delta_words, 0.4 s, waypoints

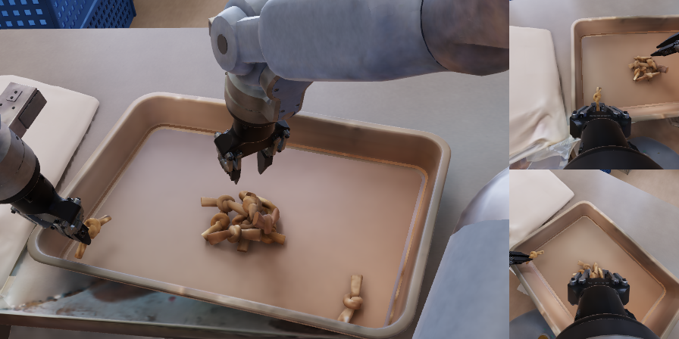R -76 621 648, -17 93 32, 90 1 45, 36. L -302 656 582, 13 95 28, 91 0 -42, 9. Camera 705, -7 69 72, 99 11 0

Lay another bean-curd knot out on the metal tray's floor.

R right 2 down 4 away 7 ccw 1 tipright 1 close 5 L down 6 away 2 ccw 1 close 4
